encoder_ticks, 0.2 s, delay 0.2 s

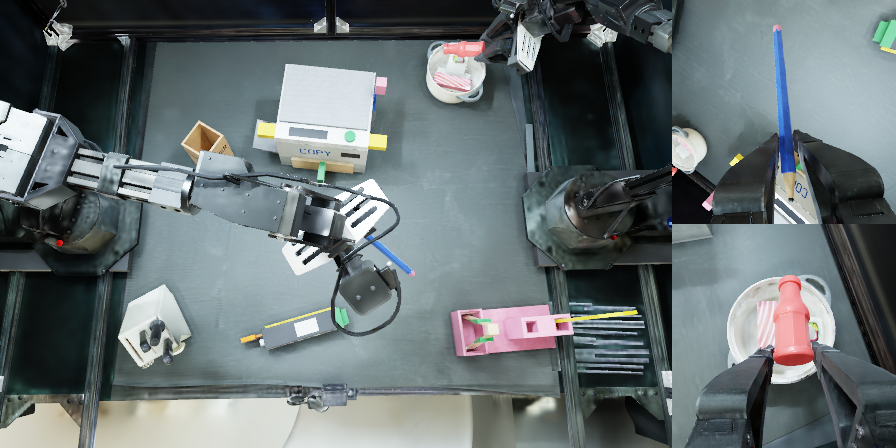R joints -80 -5 40 52 48 -98, 309 -288 117, 16 62 -77, 97 -26 0, 27. L joints -13 17 -20 11 72 42, -74 -42 243, 9 -39 -91, -51 77 -38, 10. Camera -236 -4 906, 25 0 -97, -1 -100 0
1134,1993,2501,2635,2596,935,27,1895,2243,1819,2178,2865,2523,10

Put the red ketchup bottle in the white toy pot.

1134,1993,2501,2635,2596,935,12,1892,2239,1816,2184,2858,2518,0
